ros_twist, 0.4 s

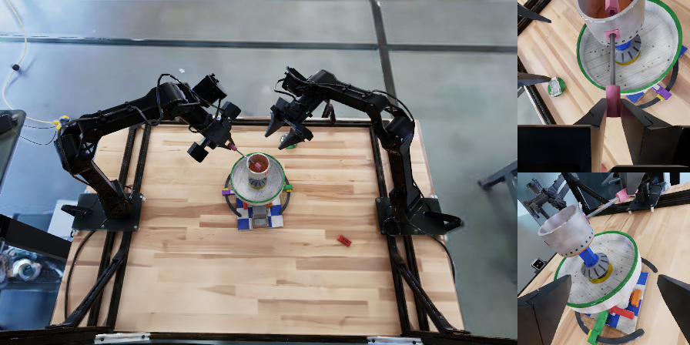R 182 -44 198, -64 66 -39, 77 48 -42, 79. L 146 92 227, -11 -55 -83, -74 60 -31, 13. Camera -314 6 1024, 42 0 -91, 1 -100 1

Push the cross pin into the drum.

right_twist: {linear: {x: 0.000, y: 0.000, z: 0.000}, angular: {x: 0.00, y: 0.00, z: 0.00}}
right_gripper: {position: 0.080}
left_twist: {linear: {x: -0.011, y: -0.015, z: 0.001}, angular: {x: 0.00, y: 0.00, z: 0.00}}
left_gripper: {position: 0.000}
